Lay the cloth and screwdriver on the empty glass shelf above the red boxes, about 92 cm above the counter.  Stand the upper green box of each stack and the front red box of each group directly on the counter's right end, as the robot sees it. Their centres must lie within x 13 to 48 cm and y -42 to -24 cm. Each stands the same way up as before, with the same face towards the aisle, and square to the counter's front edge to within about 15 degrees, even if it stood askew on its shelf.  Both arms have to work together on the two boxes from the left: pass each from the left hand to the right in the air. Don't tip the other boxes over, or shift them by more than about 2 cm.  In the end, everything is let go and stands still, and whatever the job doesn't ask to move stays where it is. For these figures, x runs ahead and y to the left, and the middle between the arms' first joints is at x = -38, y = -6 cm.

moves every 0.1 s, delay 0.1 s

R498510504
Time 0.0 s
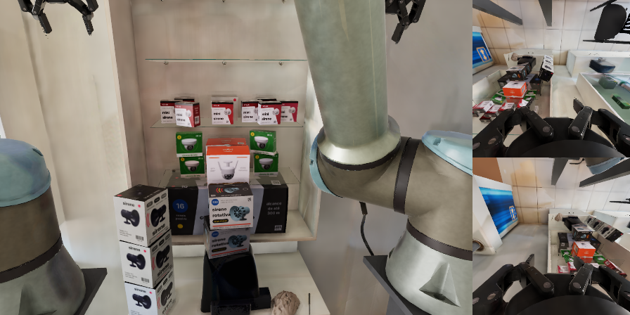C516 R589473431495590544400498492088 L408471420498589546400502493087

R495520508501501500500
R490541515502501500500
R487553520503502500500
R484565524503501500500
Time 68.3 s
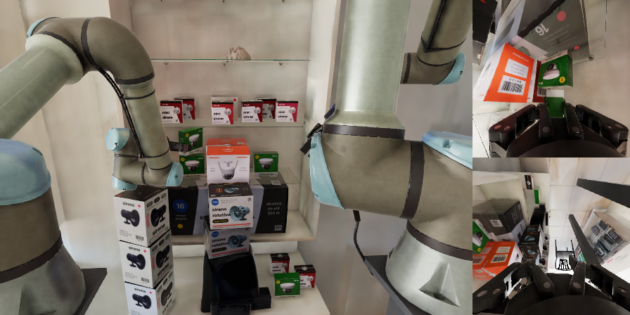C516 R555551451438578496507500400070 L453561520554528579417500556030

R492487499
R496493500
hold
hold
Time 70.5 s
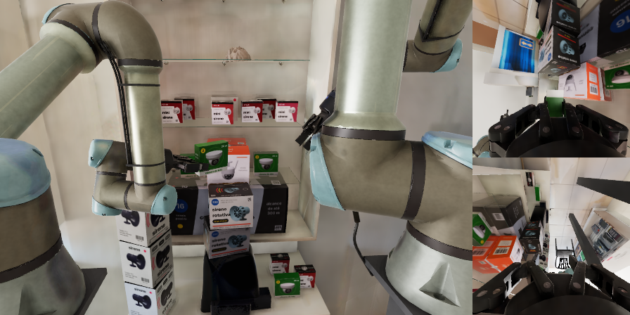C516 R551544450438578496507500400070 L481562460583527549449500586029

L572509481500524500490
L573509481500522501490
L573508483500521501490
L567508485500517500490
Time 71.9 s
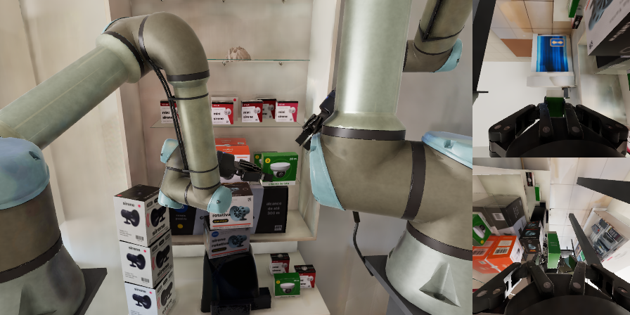C516 R551544450438578496507500400070 L530567450596527507493499600029

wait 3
R495507499
R490514499
R484523498
R482526498
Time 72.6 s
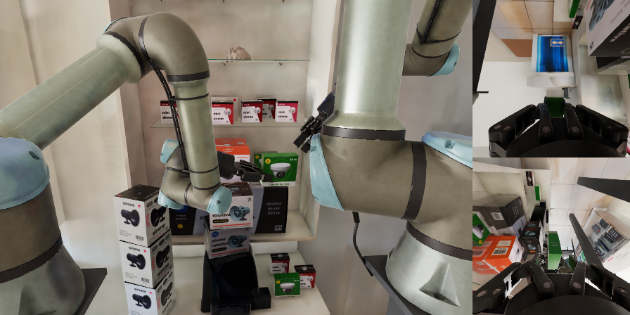C516 R549546450438578496507501400070 L530567449596527507493500600029

R482525498
R484522498
R487519498
R488517498
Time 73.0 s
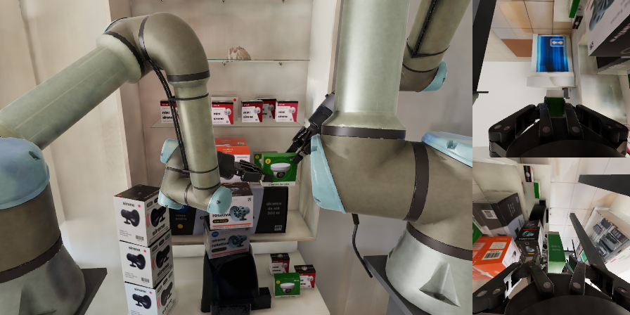C516 R543555450438578496507501400070 L530567449596527507493500600029

R493509498499500500460
R498502499499500500460
R501499499499500500460
R501499500500500500460
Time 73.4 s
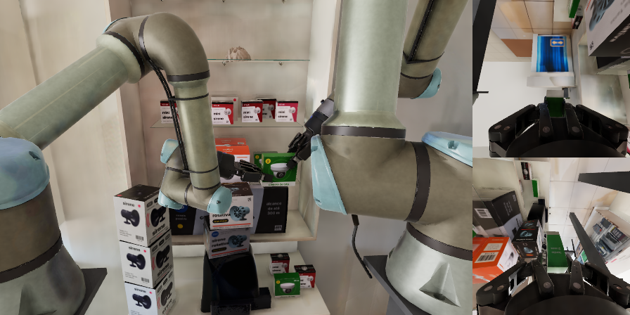C516 R540557450438578495507500400048 L530567449596527507493500600029

R501500500500501500460
R501500500500501500470
R501501500500500500470
R501501500500500500470
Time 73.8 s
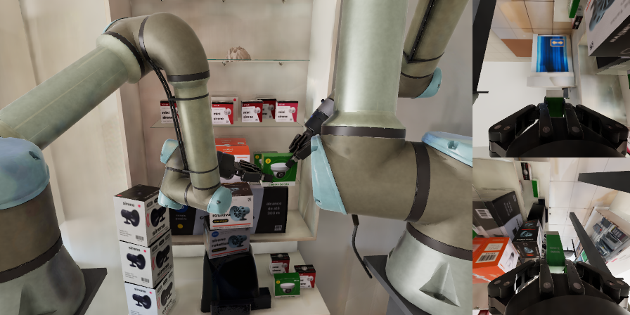C516 R541557450438578496507500400030 L530567449596527507493500600029

hold
hold
hold
hold
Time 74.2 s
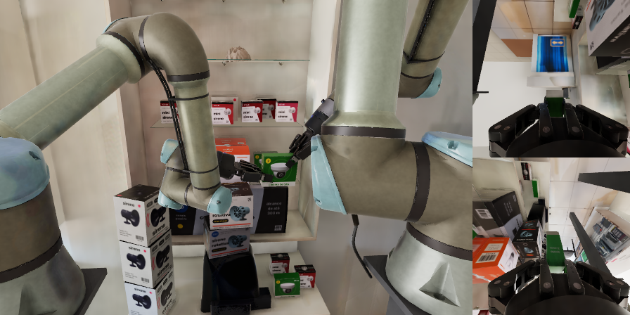C516 R541557450438578496507500400030 L530567449596527506493500600029

L500500500500500500540
L499500500500500500540
L490499500500500500540
L481499499500500500540
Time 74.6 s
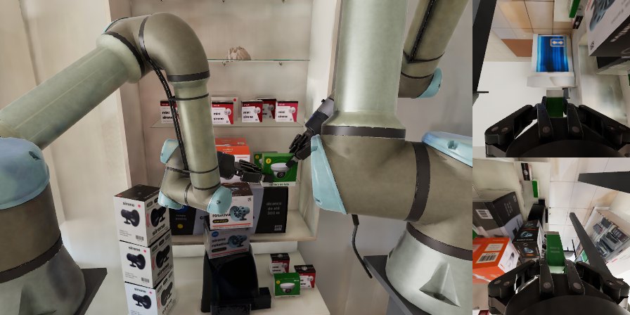C516 R541557450438578496506500400030 L530567449596527506494500600045

R507508501 L467496499500499500536
R514516503 L461494498500499500522
R528532507 L454487498500494500509
R536542509 L453482498500490499500
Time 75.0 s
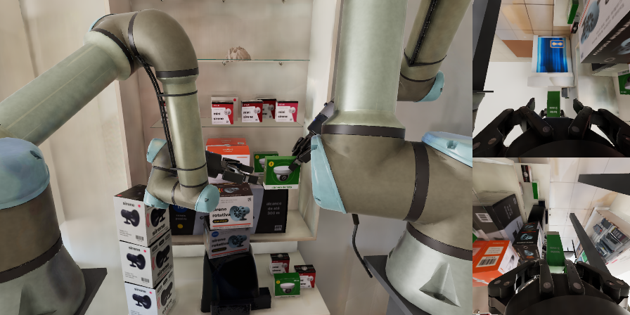C516 R544561450438578496506500400030 L518566448596527507492500600087

R541553511 L453475499500484498500
R540556512 L455473500500482497500
R537561512 L466477500500485498500
R534563512 L475484500501489499500
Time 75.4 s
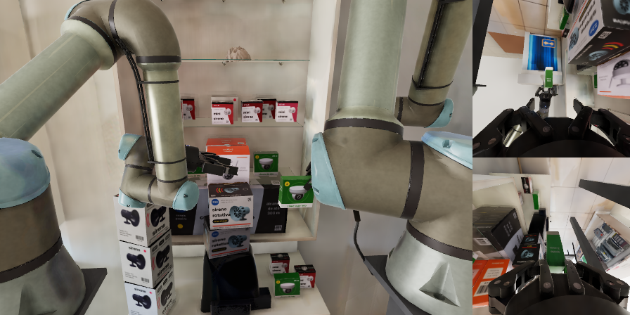C516 R558580454438578496506500400030 L502558448594525525474500597087

R529565511 L489492501501495500500
R526567511 L494496501
R521570511
R517571512
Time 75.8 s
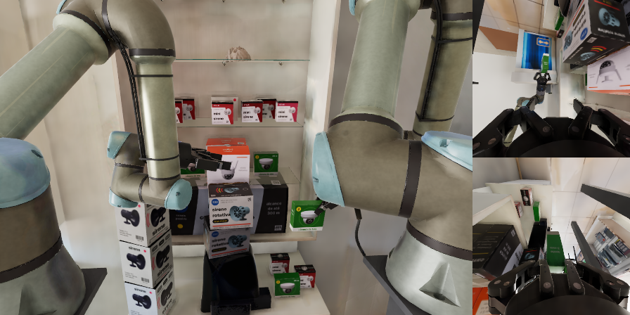C516 R569604458438578496506500400030 L498555448592524531468500595087

R513573512
R512574511
R511575510
R510575511
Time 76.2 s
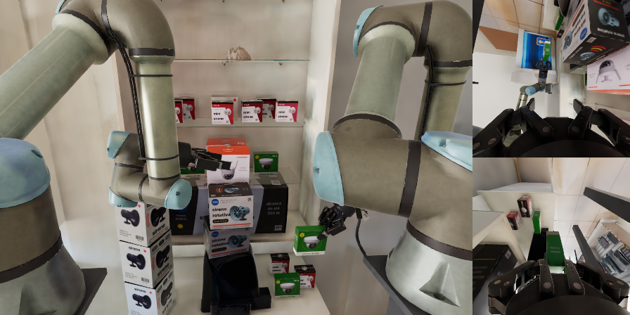C516 R574630462438578496506500400030 L497555448592524531468500595087

R509575511
R507575510
R505574509
R502573508
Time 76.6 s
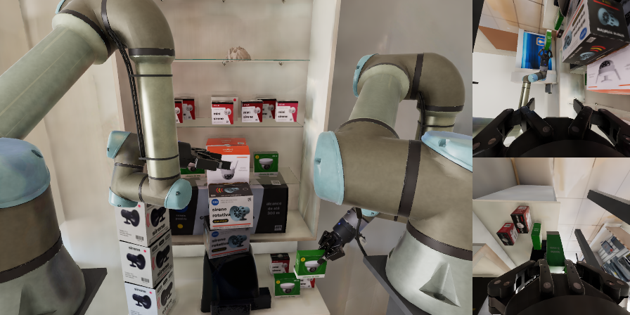C516 R577658466438578496506500400030 L497555448592524531468500595087

R500562507
R499551505
R499539505
R499535504
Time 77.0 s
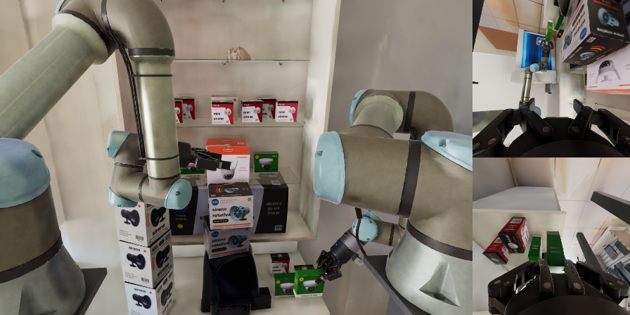C516 R578679468438578496506500400030 L497555448592524531468500595087

R498528504
R498524502
R499516501
R499511500
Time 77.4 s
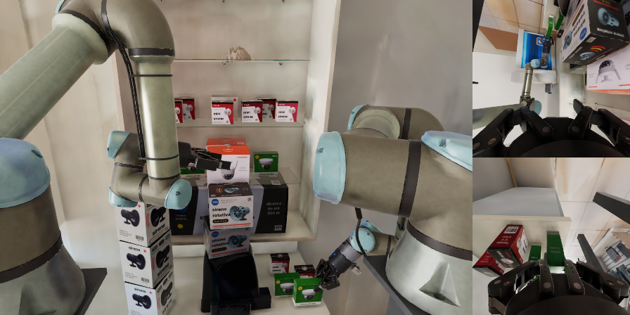C516 R578690470438578496506500400030 L497555448592524531468500595087

R499505500500500500523
R499503500500500500523
R499501501500500500522
R499501500500500500516
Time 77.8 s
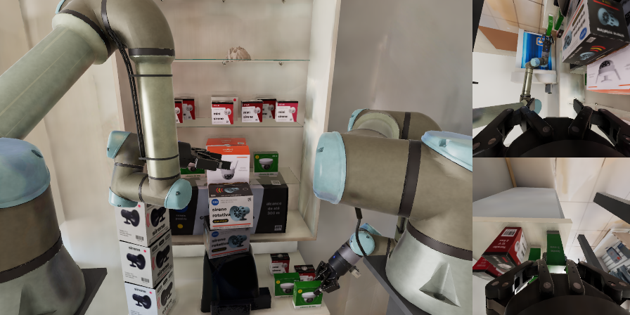C516 R578692470438578496506500400042 L497555448592524531468500595087

R499500500500500500505
hold
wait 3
R507492501
R513484501
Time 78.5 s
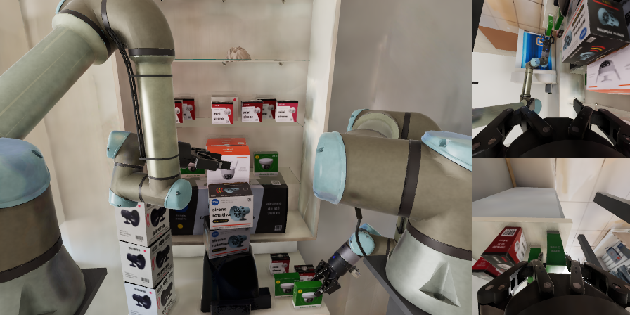C516 R577692469438578496506500400052 L497555448592524531468500595087

R523471502
R528465502
R529458498501500500536
R528456494501500500536
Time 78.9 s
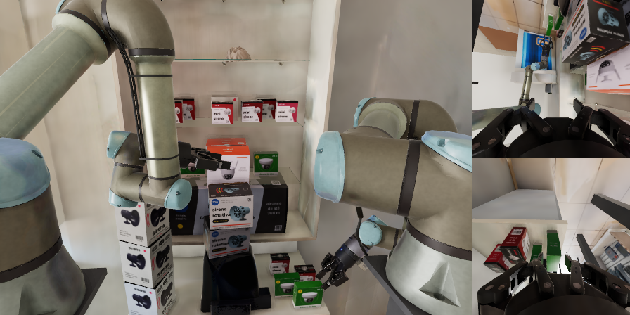C516 R583683470438578496506499400052 L497555448592524531468500595087

R524452488500500500535
R523449485500500499523
R517459486500500499512
R513470490
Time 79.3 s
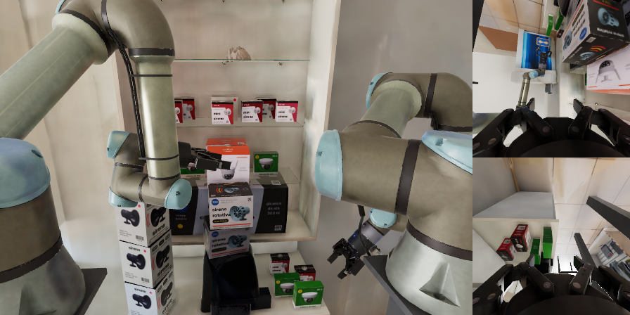C516 R593665465438578496506500400087 L497555448592524531468500595087

R507487496
R504493498
hold
hold
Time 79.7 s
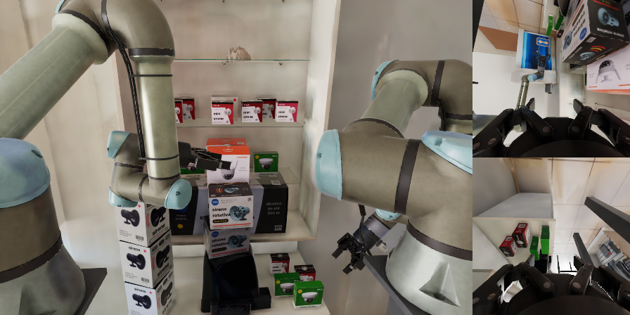C516 R595659463438578496506500400088 L497555448592524531468500595087

hold
hold
hold
hold
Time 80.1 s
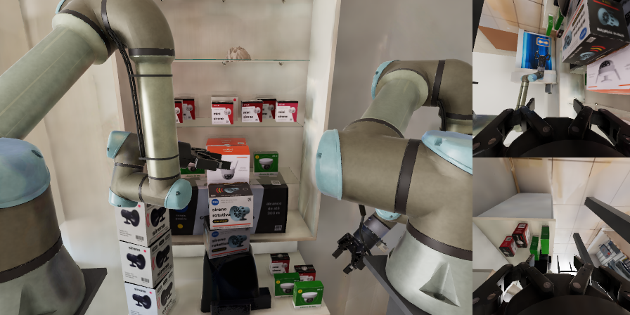C516 R595659463438579496506500400087 L497555448592524531468500595087

hold
hold
hold
hold
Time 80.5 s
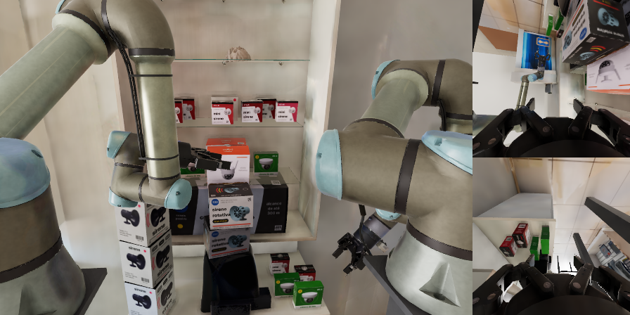C516 R595659463438579496506500400087 L497555448592524531468500595087

hold
hold
hold
hold
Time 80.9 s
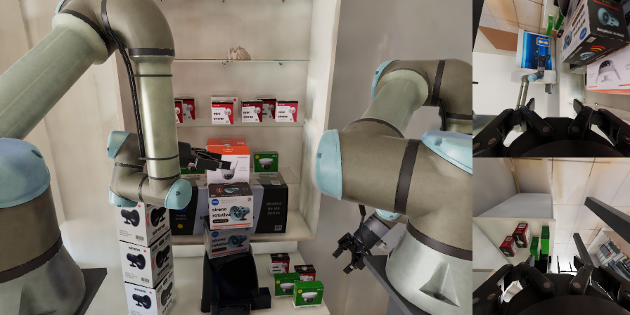C516 R595659463438579496506500400087 L497555448592524531468500595087

done
